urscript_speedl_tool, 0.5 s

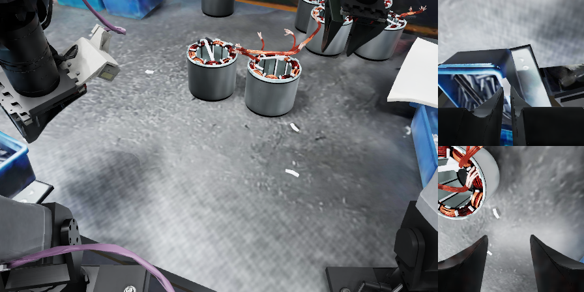R 229 291 561, -17 92 35, 99 16 4, 48. L -270 333 354, -14 96 24, 71 27 -65, 8. Camera 456, 2 71 70, 100 -2 0

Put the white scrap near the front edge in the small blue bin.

speedl(in_tool([0.000, 0.000, 0.000, 0.00, 0.00, 0.00]), a=5) # right
rq_move(110) # right
speedl(in_tool([-0.120, -0.055, 0.032, 0.17, -0.10, -0.45]), a=5) # left
rq_move(255) # left
